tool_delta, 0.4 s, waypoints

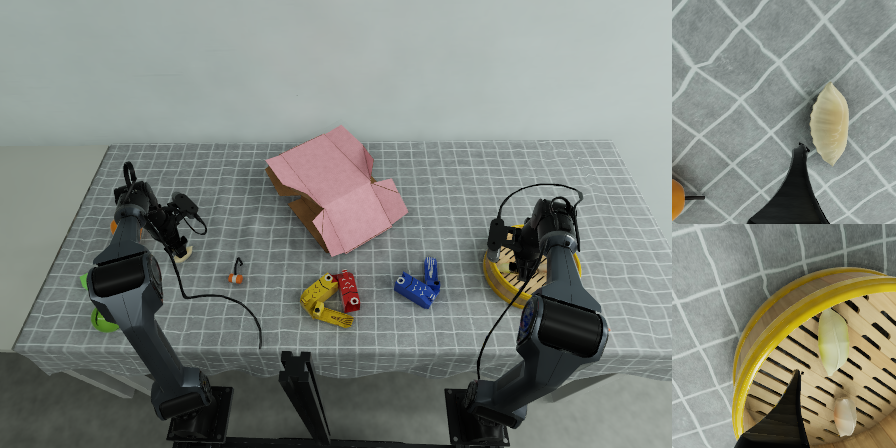R 407 825 462, 9 98 20, 29 -22 93, 57. L -438 865 536, -2 100 4, 71 4 -70, 56. Camera 939, -2 82 57, 100 2 0

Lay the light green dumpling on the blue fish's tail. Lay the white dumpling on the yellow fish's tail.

R489510522511502486499 L500500501500500500501
